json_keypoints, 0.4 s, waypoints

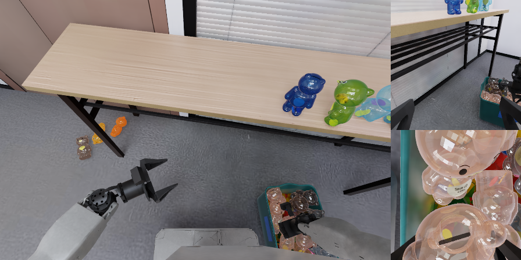R 189 -397 270, -3 -1 -100, 28 -96 1, 74. L 336 141 701, 43 -90 -8, -90 -43 0, 89. Base. Camera 159 58 1321, 48 0 -88, 0 -100 0
{"right": {"points": [191.6, -395.4, 390.0, 175.4, -352.0, 269.8, 201.7, -441.9, 270.3]}, "left": {"points": [285.0, 249.1, 710.7, 287.1, 117.8, 701.1, 385.4, 164.4, 700.7]}, "base": [0.0, 0.0, 0.000]}

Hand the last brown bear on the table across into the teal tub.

{"right": {"points": [195.1, -392.9, 382.2, 180.4, -353.6, 262.4, 203.5, -432.9, 262.0]}, "left": {"points": [285.0, 249.1, 710.7, 286.6, 117.5, 701.0, 386.0, 164.7, 700.6]}}
